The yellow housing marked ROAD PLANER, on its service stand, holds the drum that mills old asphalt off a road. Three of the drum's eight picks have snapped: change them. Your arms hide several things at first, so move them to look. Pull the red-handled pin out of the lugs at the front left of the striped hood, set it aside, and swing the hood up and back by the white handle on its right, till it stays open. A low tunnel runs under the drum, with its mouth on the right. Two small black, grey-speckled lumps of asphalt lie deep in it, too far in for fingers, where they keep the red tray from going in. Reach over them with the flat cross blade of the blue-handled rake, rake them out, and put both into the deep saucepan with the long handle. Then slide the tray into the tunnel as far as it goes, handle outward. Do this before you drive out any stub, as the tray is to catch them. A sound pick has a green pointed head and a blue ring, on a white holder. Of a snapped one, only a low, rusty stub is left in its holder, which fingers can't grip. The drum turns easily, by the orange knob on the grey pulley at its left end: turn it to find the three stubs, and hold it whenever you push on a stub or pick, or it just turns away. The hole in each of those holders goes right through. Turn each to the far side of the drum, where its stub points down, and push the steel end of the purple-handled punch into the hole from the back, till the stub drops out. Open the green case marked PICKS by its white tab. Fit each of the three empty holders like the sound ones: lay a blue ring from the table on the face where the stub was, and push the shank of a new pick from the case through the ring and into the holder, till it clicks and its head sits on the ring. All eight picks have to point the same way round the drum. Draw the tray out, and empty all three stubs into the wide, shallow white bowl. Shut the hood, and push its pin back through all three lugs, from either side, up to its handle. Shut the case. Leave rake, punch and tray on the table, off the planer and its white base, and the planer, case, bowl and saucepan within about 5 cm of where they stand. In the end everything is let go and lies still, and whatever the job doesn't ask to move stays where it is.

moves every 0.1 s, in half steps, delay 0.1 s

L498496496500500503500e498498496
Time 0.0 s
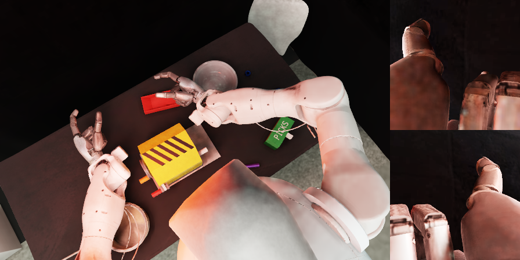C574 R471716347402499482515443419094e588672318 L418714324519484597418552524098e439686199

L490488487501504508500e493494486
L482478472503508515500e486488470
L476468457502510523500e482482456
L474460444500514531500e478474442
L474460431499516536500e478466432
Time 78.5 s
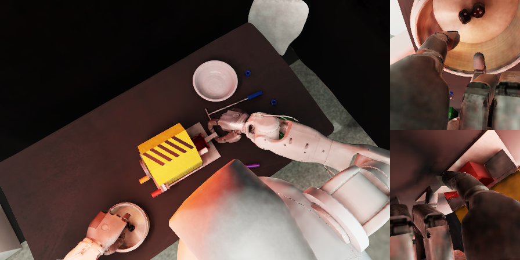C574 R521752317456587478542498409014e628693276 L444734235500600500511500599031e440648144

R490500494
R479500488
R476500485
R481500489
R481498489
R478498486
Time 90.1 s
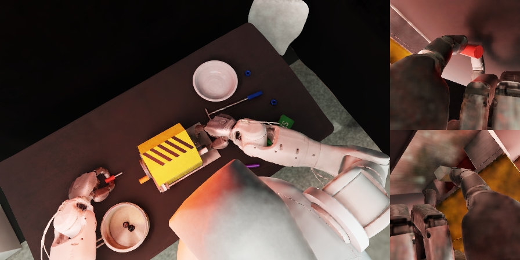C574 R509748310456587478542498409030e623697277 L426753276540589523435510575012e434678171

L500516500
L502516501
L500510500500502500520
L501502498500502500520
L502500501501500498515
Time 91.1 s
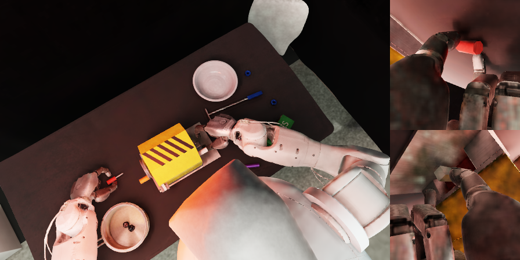C574 R509748310456587478542498409030e623697277 L426756276541588523435510575028e435679172

L500480500
L498476499
L498476499
L498476499
L497476500
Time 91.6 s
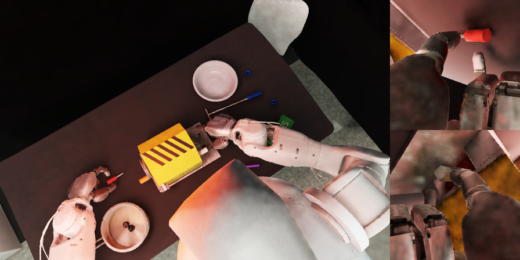C574 R509748310456587478542498409030e623697277 L426750276541588523435510576028e434677171

L497488500
hold
hold
hold
R507490498499502502500e509492502
R520464488492504504500e530472507
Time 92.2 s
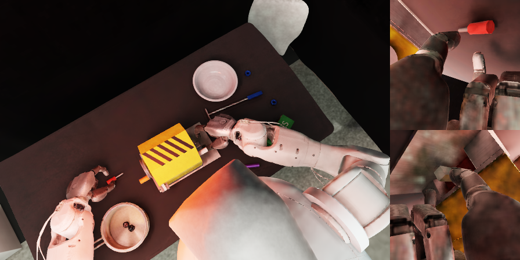C574 R509747309455587478542498409030e625695278 L426748276541588523435510575028e434676170

R532442475486504507500e548450514
R533434460485502506500e553436518
R530440455485500503500e544440519
R520462467489498501500e527458512
R509488486e509484505
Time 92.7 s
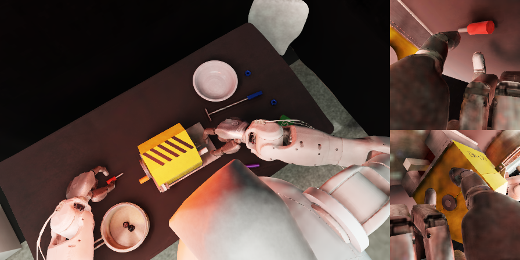C574 R516732300451581467541488410030e634684281 L426749276541588523435510575028e434676170

hold
hold
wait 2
R499498502497502500500e499498504
R497494500490502499500e497494513
R497490497483500499500e495488525
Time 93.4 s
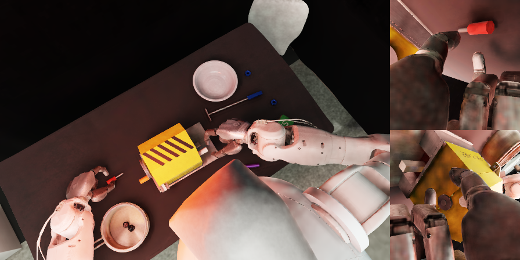C574 R516731300451579464540484410030e635681283 L426749276541588523435510575028e434676170

R497488497477500496500e493480533
R497484500473502495500e492474538
R499480502470504496500e495470537
R500478503471504494500e496470533
R502478504475504495500e495472527
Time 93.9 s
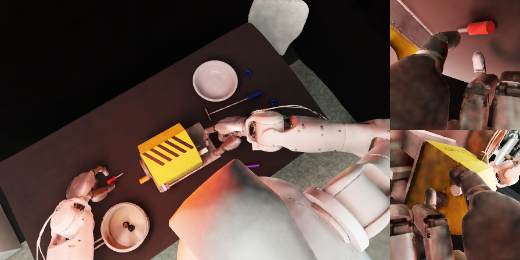C574 R516726299453569445537459417030e633676291 L426749276541588523435510575028e434676170

R503482505481504497500e499476520
R502490504488502498500e498486512
Re499496504
hold
hold
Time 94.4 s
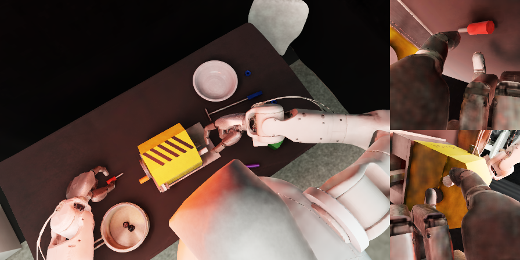C574 R516723300453564439535450420030e632672294 L426749276541588523435510575028e434676170

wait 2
R492500494
R485500490
R481498489
R479498488
R480498486503500500500
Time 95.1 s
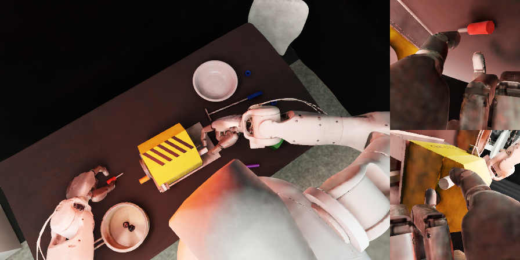C574 R512723298453564439535450420030e630675295 L426749276541588523435510575028e434676170

R480498486e485504511
R487498494500500500468e491496514
R496498502500500500468
R503500500500500500488
R502500501500500500488
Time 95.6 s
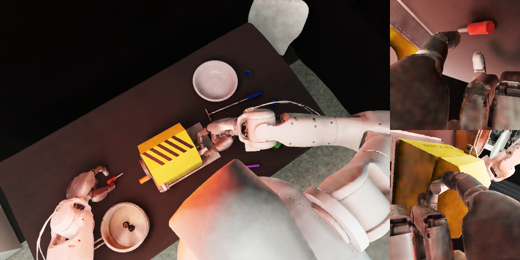C574 R509723296453564440535451420014e628677296 L426749276541588523435510575028e434676170

R500502500500500500488
R500492503
R499480504
R498474506
R496476507
